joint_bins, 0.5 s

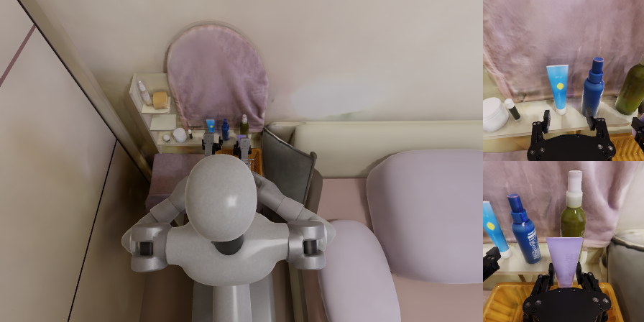R joints 24 22 -57 -95 44 9 -53, 552 -49 60, 96 6 -26, 6 -100 0, 34. L joints -22 24 51 -100 -44 15 49, 561 92 87, 97 -3 -26, -3 -100 1, 60. Camera -162 -22 1141, 50 -2 -87, -1 -100 2

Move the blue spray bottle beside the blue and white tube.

142 97 116 156 122 131 134 70 147 168 109 102 114 121 119 244
